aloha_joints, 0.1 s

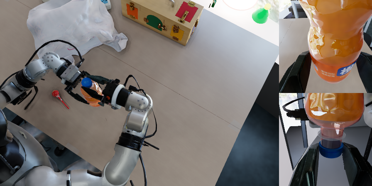R joints -77 -55 51 24 -105 -7 -85, 278 -27 268, -30 95 -10, -95 -30 2, 30. L joints -39 24 -8 -12 -16 39 -69, 276 -22 154, 8 -97 -23, -100 -8 0, 58. Camera 188 -305 971, 22 20 -95, 66 -75 0
[-0.681, 0.417, -0.146, -0.205, -0.281, 0.685, -1.206, 0.71, -1.346, -0.961, 0.896, 0.416, -1.839, -0.125, -1.478, 0.36]

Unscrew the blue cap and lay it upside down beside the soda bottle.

[-0.681, 0.417, -0.146, -0.205, -0.281, 0.685, -1.206, 0.21, -1.356, -0.956, 0.895, 0.429, -1.840, -0.129, -1.491, 0.00]
